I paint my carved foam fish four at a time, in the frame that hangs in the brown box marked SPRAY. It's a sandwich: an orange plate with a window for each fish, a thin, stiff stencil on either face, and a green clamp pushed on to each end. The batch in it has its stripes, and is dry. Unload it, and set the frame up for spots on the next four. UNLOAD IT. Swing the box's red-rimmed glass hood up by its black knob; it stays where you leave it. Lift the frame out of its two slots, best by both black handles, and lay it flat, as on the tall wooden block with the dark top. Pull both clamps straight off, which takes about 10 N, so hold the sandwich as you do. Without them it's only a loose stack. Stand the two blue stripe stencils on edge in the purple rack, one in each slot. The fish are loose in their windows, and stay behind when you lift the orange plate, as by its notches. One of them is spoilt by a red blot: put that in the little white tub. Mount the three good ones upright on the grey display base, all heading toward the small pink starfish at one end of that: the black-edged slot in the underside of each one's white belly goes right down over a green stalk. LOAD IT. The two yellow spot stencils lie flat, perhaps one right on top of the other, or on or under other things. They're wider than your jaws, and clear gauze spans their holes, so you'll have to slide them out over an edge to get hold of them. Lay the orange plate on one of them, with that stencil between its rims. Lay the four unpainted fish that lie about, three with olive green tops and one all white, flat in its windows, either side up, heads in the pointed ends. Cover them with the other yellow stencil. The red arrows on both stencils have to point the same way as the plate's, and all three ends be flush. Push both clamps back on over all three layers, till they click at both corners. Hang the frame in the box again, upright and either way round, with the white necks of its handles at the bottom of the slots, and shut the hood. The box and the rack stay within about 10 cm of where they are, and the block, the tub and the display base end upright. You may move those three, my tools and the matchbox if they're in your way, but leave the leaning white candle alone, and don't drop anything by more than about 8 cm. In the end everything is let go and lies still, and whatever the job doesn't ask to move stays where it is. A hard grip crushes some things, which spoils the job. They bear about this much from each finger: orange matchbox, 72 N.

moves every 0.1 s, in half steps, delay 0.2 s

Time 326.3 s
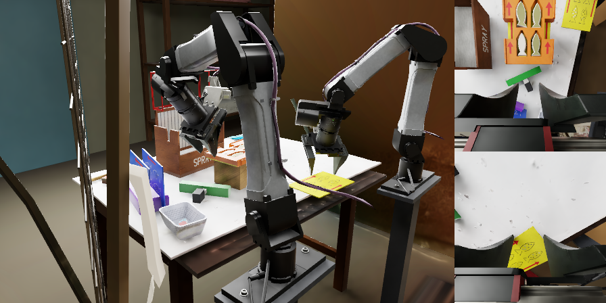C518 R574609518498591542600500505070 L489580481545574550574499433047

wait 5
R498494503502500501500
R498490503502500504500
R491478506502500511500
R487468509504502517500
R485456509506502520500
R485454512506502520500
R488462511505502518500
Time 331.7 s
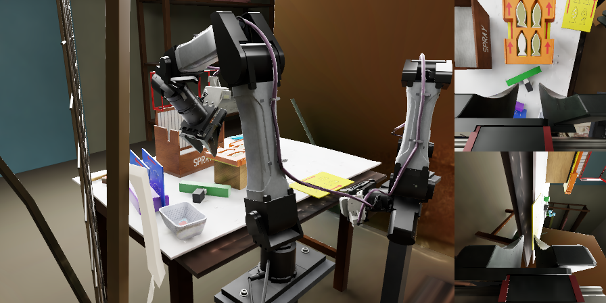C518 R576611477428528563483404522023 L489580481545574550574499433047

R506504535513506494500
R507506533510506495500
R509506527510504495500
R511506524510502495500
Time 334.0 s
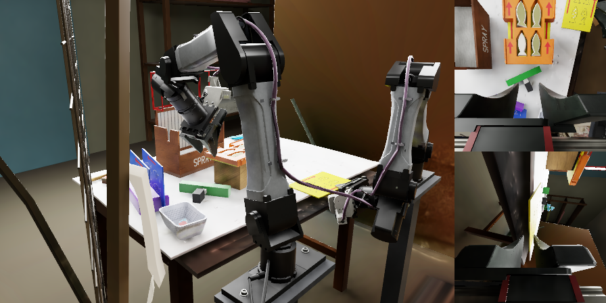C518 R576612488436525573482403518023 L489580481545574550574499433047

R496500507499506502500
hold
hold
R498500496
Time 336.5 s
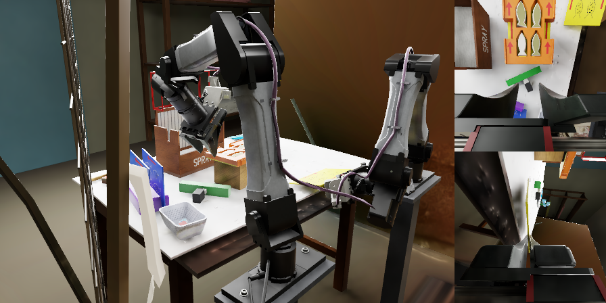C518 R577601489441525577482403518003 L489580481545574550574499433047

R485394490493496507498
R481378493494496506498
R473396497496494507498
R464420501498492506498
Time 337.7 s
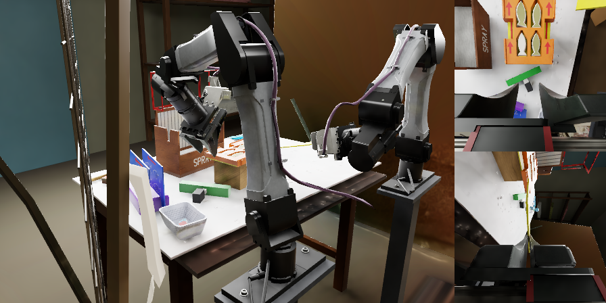C518 R564576488438529573488405528003 L489580481545574550574499433047

R466464523527488491498
R469464525528490490498
R471462526529490488498
R472464525528492490498
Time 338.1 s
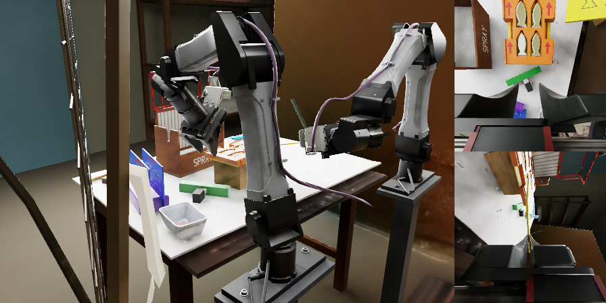C518 R554575488433528569489405528003 L489580481545574550574499433047

R473466523528492490498
R475472524525494490498
R475474524524494489498
R474480521521494490498
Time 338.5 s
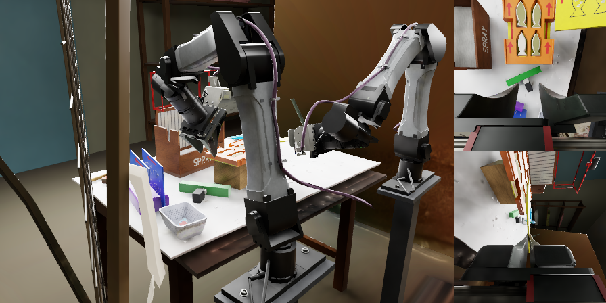C518 R547574490430524568490403523003 L489580481545574550574499433047

R472486518521494490498
R470492517519494489498
R470500517520494487498
R469504515518494488498
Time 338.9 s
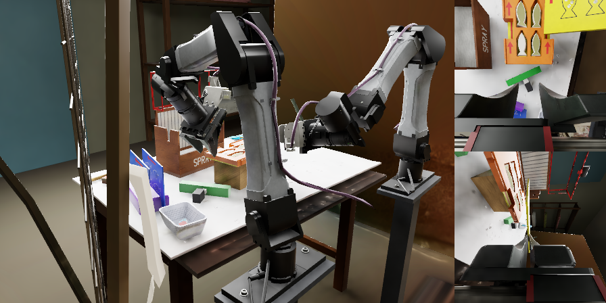C518 R540571492428519567492402520003 L489580481545574550574499433047

R468510513518494490498
R469514511517496492498
R470516509517496492498
R470516509516496494498
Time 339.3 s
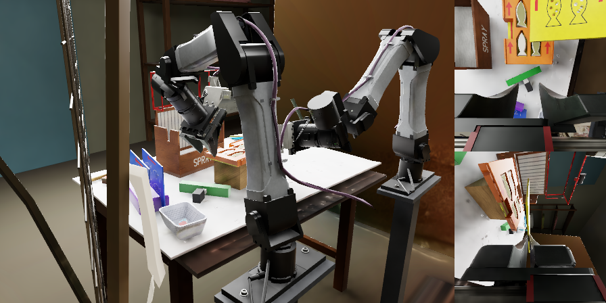C518 R533572494427516567494402517003 L489580481545574550574499433047

R468514508516496498498
R467514510516496498498
R468516508517496496498
R468514505517496496498
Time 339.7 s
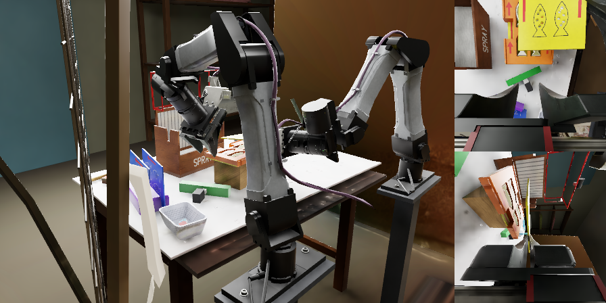C518 R528575495427511567498401514003 L489580481545574550574499433047

R476504501512496496498
R474498500511496498498
R471490498507496504498
R469490497506496506498
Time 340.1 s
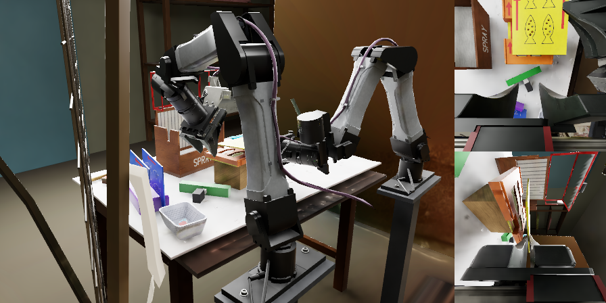C518 R525580497427507568497400507003 L489580481545574550574499433047

R474492495505496503498
R476490496505496503498
R474488495504494505498
R473490497506494506498
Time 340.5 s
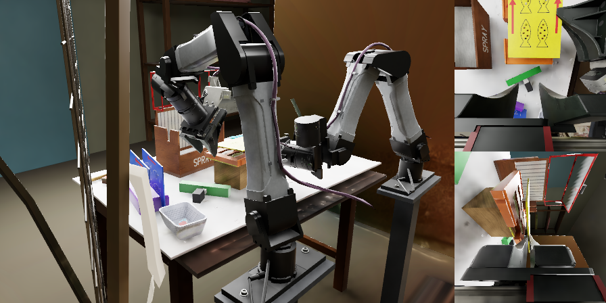C518 R522581497427505569499400506003 L489580481545574550574499433047

R473492497506494506498
R477490495506494502498
R483486494504494500498
R485482493501494503498
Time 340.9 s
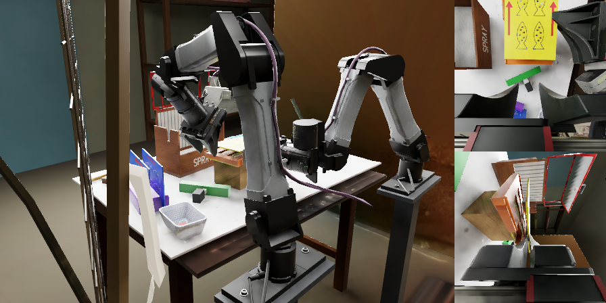C518 R520582498428502569502400504003 L489580481545574550574499433047

R485482493501494503498
R485482493501496503498
R485480493500496504498
R490484493
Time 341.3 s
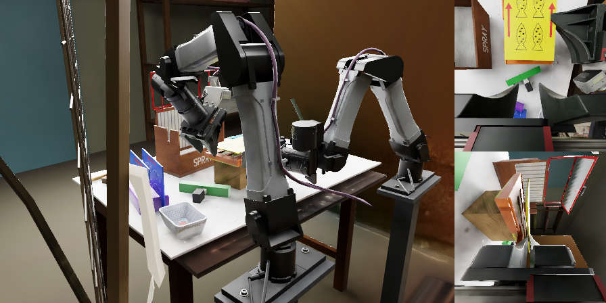C518 R519582497427502569501400504003 L489580481545574550574499433047

R495490497
R498492499
R498492499
R500492500
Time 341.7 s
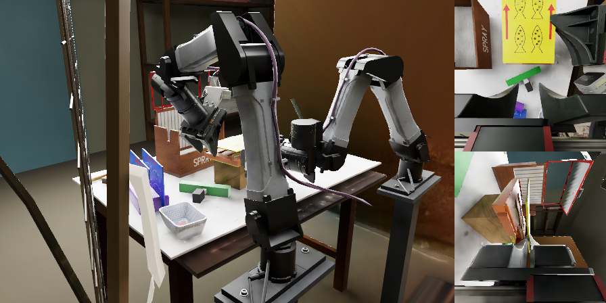C518 R518581497426501568501400504003 L489580481545574550574499433047

R500492500
R500492500
R500494500
R500494500
R502494501
R502494501
R502494501
R502494501
R502494501
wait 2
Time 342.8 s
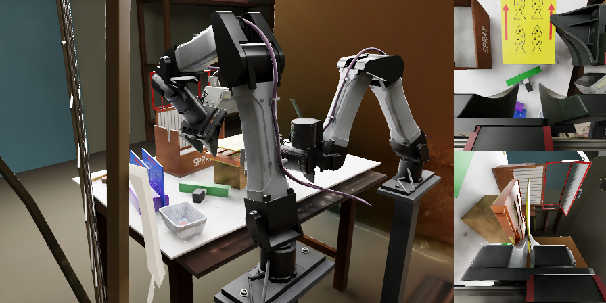C518 R518580497426501567502400504003 L489580481545574550574499433047

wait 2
R502506501
R502510501501500498498
R502514501
R502520501503500495498
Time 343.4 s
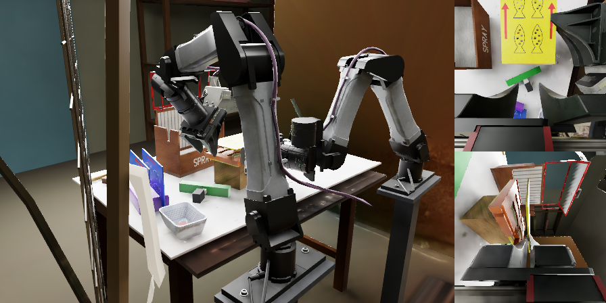C518 R518580497426501567503400504003 L489580481545574550574499433047

R503526502504500493498
R503532502505500492498
R503538502505500489498
R503542502506500487498
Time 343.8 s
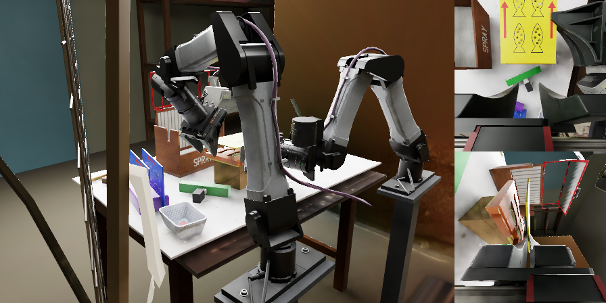C518 R518579497426500567505400505003 L489580481545574550574499433047

R503542502506500487498
R503542502506500487498
R503542502506500487498
R503542502506500487498
R503534502505500489498
R504522500503500492498
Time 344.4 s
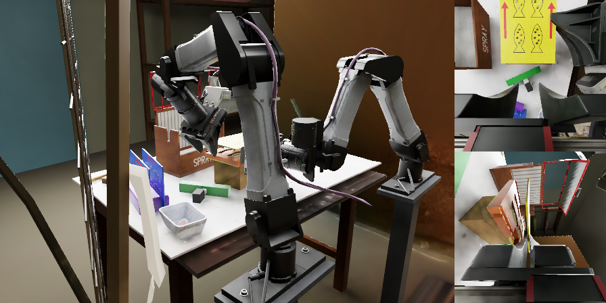C518 R518581497426501568502400503003 L489580481545574550574499433047

R504512500
R503508502
R502506501
R500504500
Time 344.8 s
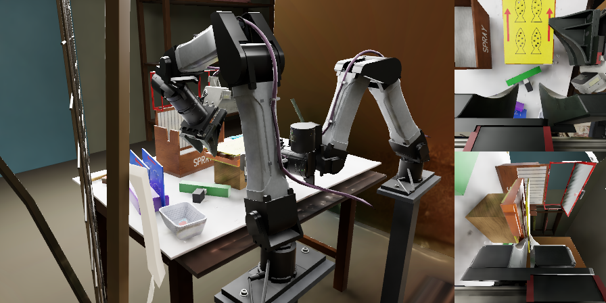C518 R518583497426502568499400502003 L489580481545574550574499433047

hold
hold
hold
hold
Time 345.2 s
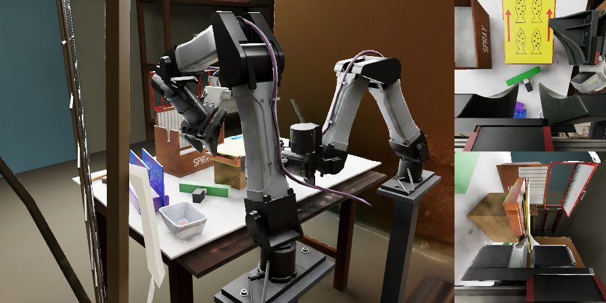C518 R518584497426502568499400502003 L489580481545574550574499433047

R500504500
R500506500
R500510500501500498498
R501510498
R500508500
R500508500501500498498
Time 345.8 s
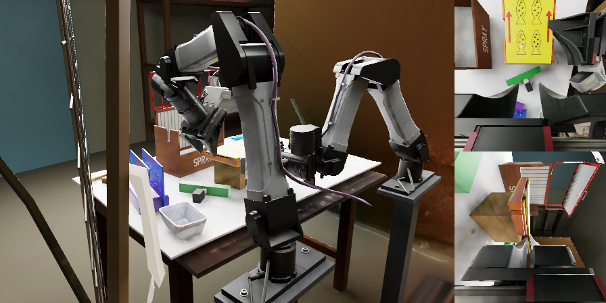C518 R518585497426503568498400502003 L489580481545574550574499433047

R500508500
R500508500
R500508500501500498516
R500508500501500498516
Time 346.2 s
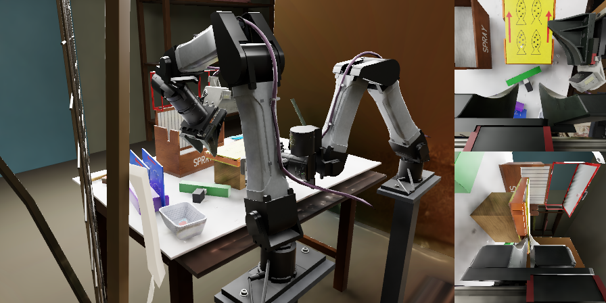C518 R518585497426503568498400502003 L489580481545574550574499433047

R500504500501500498512
hold
hold
hold
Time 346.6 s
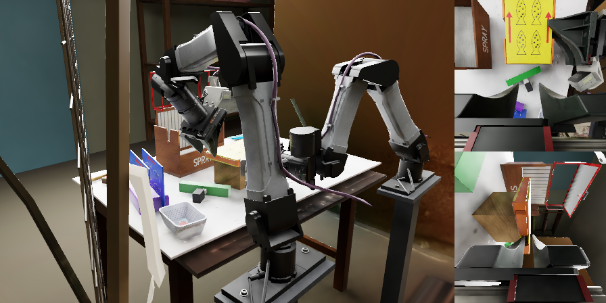C518 R518586497426503568497400501017 L489580481545574550574499433047

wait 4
R502500489500498500500
R501500479500496500500
R502500468500492500500
R503500462500490500500
R503500462500490500500
R503500462500490500500
R503500469500492500500
R503500469500492500500
R502500471500492500500
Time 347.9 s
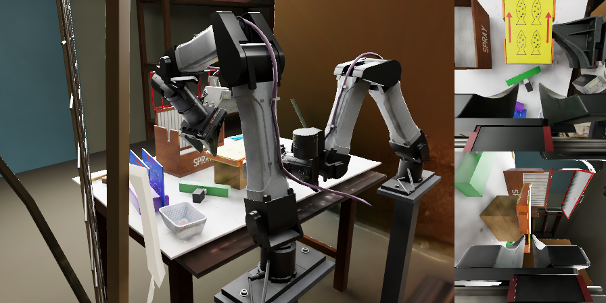C518 R518586493424503565497400501017 L489580481545574550574499433047

R504500472500494500500
R502500471500492500500
R502500471500492500500
R502500478
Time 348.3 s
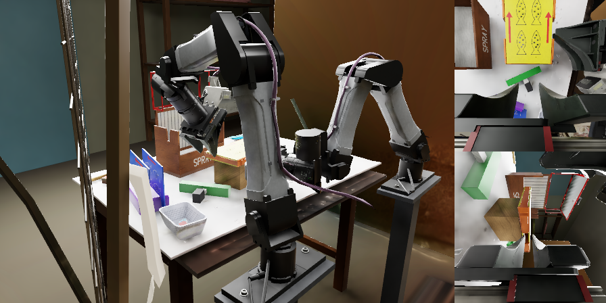C518 R519586490422503563497400501017 L489580481545574550574499433047

R502500482
R501500487
R501500487
R501500487
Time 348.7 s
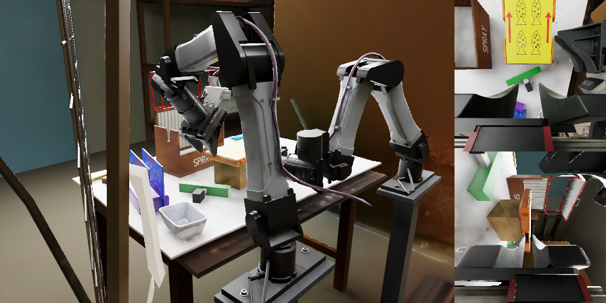C518 R519586489422503562497400501017 L489580481545574550574499433047

R501500487
R501500487
R503500492
hold
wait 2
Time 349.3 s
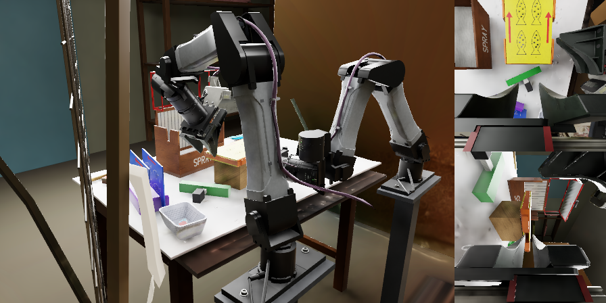C518 R519587487421503561497400501017 L489580481545574550574499433047

hold
R500488504498496496500 L490502493500490504500
R499478509498490492500 L478504486498480506500
R509458515488478485500 L464532474497462508500
R517434518476470485500 L456548469498446511500
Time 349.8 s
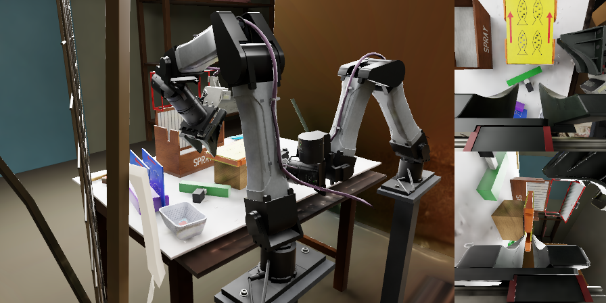C518 R520589487420508559488401497017 L488581481543574551576500435047

R545442527460468481500 L458576466500438504500
R569466533450468475500 L465598466500436500500
R570452557434466474507 L481592466497450493500
R554420578420468477507 L491574466494464491500
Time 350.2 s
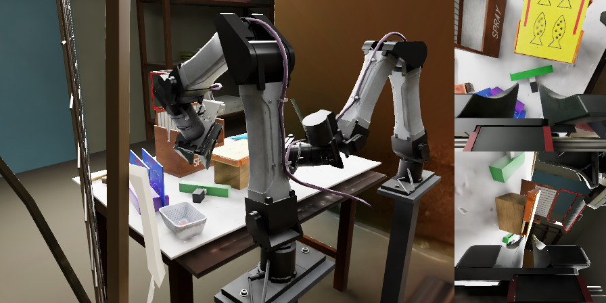C518 R530584492416532544464407500017 L482593481524572565589510456047

R537438593410482477510 L491534477496478495500
R527478587409490472506 L489514484497486498500
R504536579414502468509 L489506488497490501500
R489566579421510468507 L488504490499492502500
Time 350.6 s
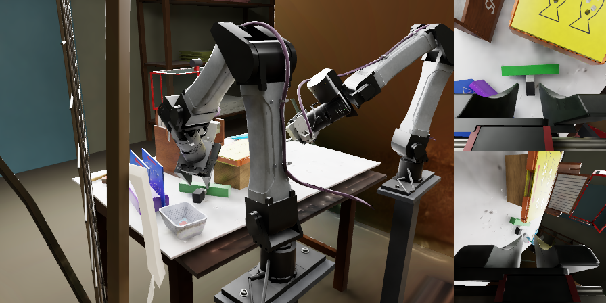C518 R542579511426562528444422528027 L482601478519573566594506466047

R473576578419518481510 L488504490499494502500
R471572581413524494507 L489504488499494502500
R458538573412528519509 L491502492
R445512562411528535506 L493498496
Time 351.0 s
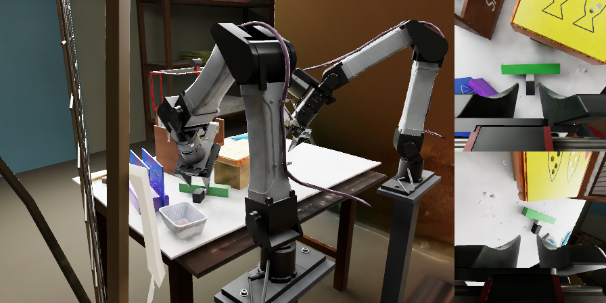C518 R545596532446584503438459567041 L481602477518574565595505469047

R442486546420522543500 L496494500
R449474538426518545500 L497494501
R463480521443510537500 L499494502
R474490511458504528500 L500494500
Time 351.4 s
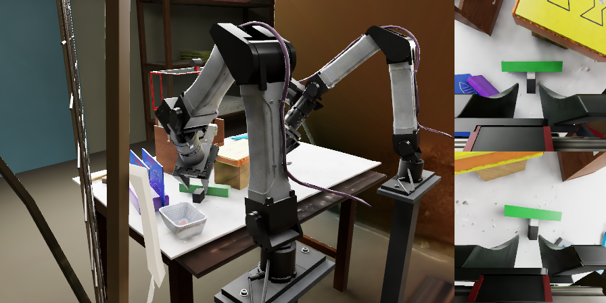C518 R540602543435574484455479587046 L481603477516574565595505470047

R480488501475500517500 L500496500
R486484500485500512500
R490480505492500509500
R492482509496502507500
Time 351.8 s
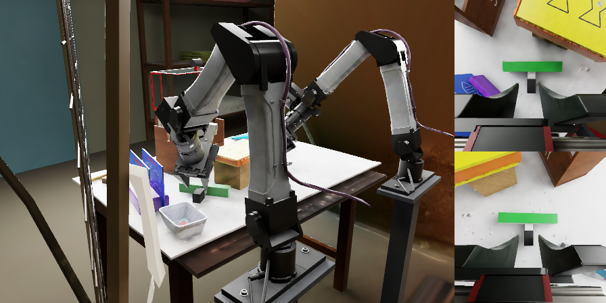C518 R537603544426562473460492591046 L481602477516574566595506470047

R493484510497502505500
R495486511
R492486512
R493486510
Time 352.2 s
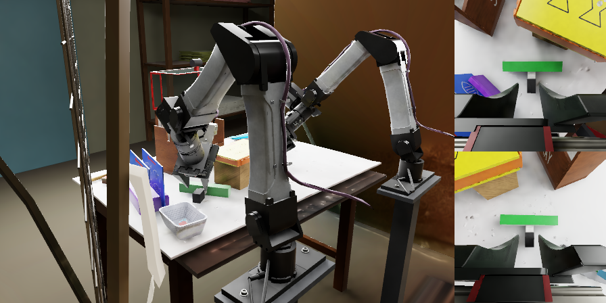C518 R537603544425560472461494592046 L481602477516574566595506470047

R493490507
R498496503
hold
hold
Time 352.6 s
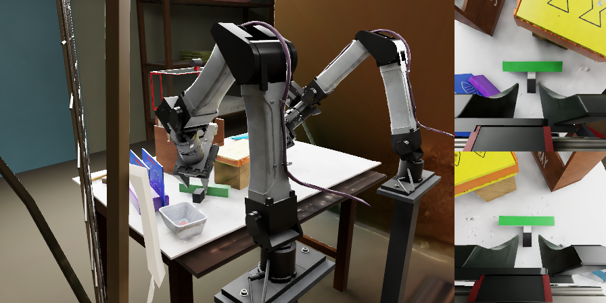C518 R536601545424559472461493592046 L481602477516574566595506470047

hold
R500504500 L502504501
R501508503499500497500 L502506501498500499500
R502512501 L503510499
R502514501498500496500 L503514499495500497500
R504518500 L504520498493500496500
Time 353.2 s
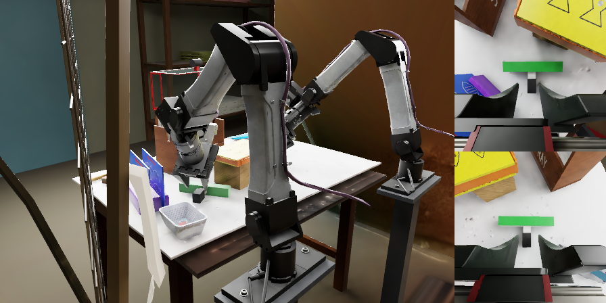C518 R536602545424559472461494592046 L481602477516574566595507470047

R506520499496500495500 L504526498493500493500
R506520499496500495500 L505532496491500492500
R505520496496500495500 L505536496489500491500
R504514498 L505532496491502492500
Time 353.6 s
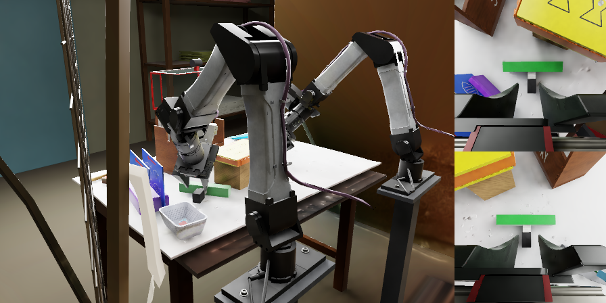C518 R536604545425560471462496592046 L481603477516574565595506470047

R504512498 L504528498493500493500
R502512497498498496500 L504524498493500493500
R503514495 L506526499493500493500
R503516495498498496500 L504528498493502493500
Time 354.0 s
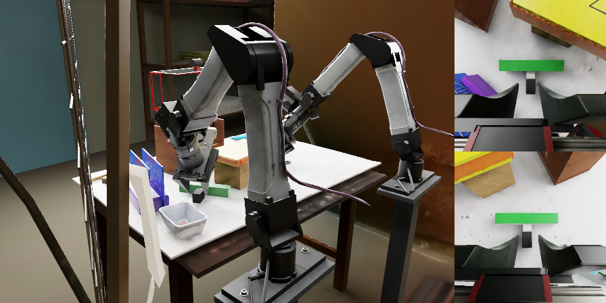C518 R537606545426561471462498592046 L481605476517575564595504470047

R503510495 L504526498493502493500
R502506497 L503520499494502494500
R502504497 L504516500496502495500
R502504497 L504516500496502495500
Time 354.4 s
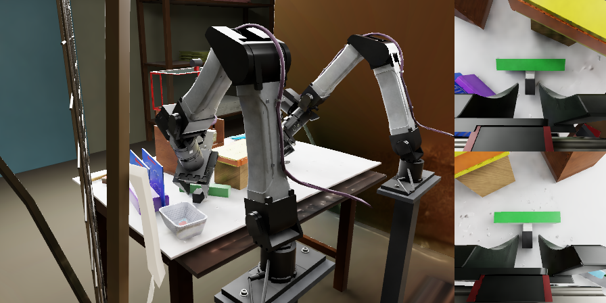C518 R537608545427561470462499592046 L481607476518576563595502470047

R502504497 L504516500496502495500
R502504497 L504514500496502495500
R502504497 L503510502
L502502504
L500498507
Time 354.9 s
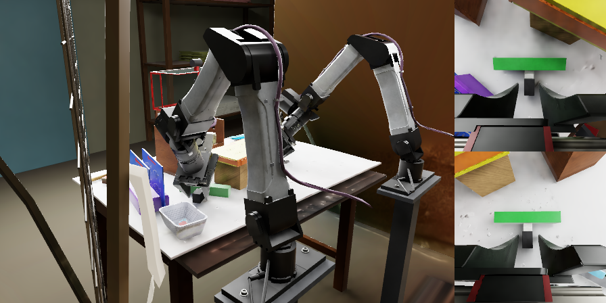C518 R537608545427562470462500592046 L481609475519577561595500470047

L498496506
L498496506
L500496504
hold
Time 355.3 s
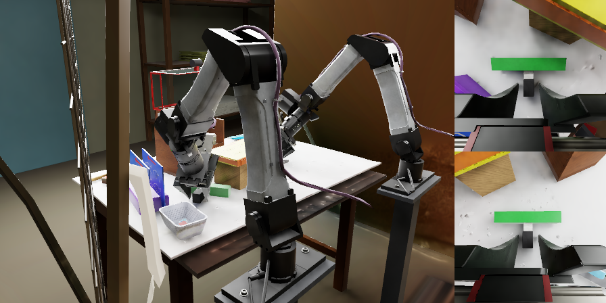C518 R537608545427562470461500592046 L482609475520577561595499470047

hold
hold
R501500498500500500463 L500500500499500502462
R501500498500500500463 L500500500499500502462
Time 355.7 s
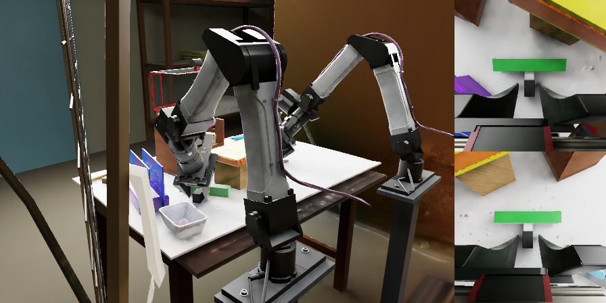C518 R537608545427562470461499592046 L481609476520576561595500470047

R501500498500500500480 L500500500499500502480
R501500498500500500488 L500500500499500502489
R501502498500500500488 L500500500499500502488
R501500498500500500488 L498500499499500502488
